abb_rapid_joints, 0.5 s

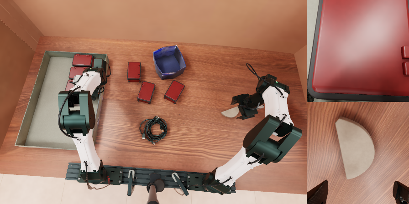R joints -24 121 95 -71 -8 45, 346 -385 66, -7 18 -98, -94 -34 0, 70. L joints 5 130 90 -46 -37 -81, 419 392 18, 0 61 -79, 100 -3 -2, 83. Camera 74 20 893, 33 1 -94, 7 -100 1
T_ROB_R: MoveAbsJ [-23.7,121.1,94.9,-71.5,-7.9,44.8], vmax, fine, tool0;
T_ROB_R: g_MoveTo 69.5;
T_ROB_L: MoveAbsJ [5.2,129.6,89.6,-45.6,-37.1,-80.6], vmax, fine, tool0;
T_ROB_L: g_MoveTo 83.4;

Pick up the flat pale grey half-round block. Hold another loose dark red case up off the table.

T_ROB_R: g_MoveTo 69.8;
T_ROB_L: MoveAbsJ [4.5,124.7,96.8,-55.1,-37.1,-81.0], vmax, fine, tool0;
T_ROB_L: g_MoveTo 82.9;
